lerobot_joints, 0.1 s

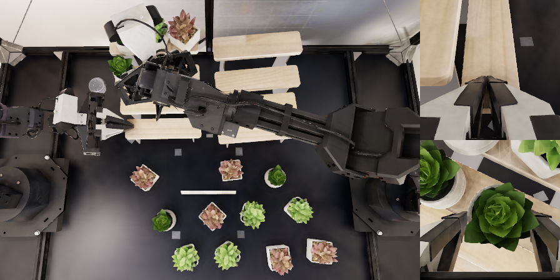R joints -16 43 -46 -26 68 52, 260 118 187, 50 29 -82, 46 -88 -3, 51. L joints 68 13 67 -109 64 170, 171 205 65, 3 -92 -38, -100 -3 -1, 0. Camera -4 -4 713, 21 0 -98, 0 -100 0
{"right_j1.pos": -16.3, "right_j2.pos": 42.5, "right_j3.pos": -45.5, "right_j4.pos": -26.4, "right_j5.pos": 68.4, "right_j6.pos": 51.5, "right_grip.pos": 88, "left_j1.pos": 68.0, "left_j2.pos": 13.2, "left_j3.pos": 67.0, "left_j4.pos": -109.1, "left_j5.pos": 63.6, "left_j6.pos": 170.4, "left_grip.pos": 0}

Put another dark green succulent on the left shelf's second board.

{"right_j1.pos": -16.6, "right_j2.pos": 44.1, "right_j3.pos": -45.8, "right_j4.pos": -26.6, "right_j5.pos": 69.0, "right_j6.pos": 50.8, "right_grip.pos": 50, "left_j1.pos": 67.9, "left_j2.pos": 13.9, "left_j3.pos": 67.6, "left_j4.pos": -109.0, "left_j5.pos": 62.5, "left_j6.pos": 170.3, "left_grip.pos": 0}
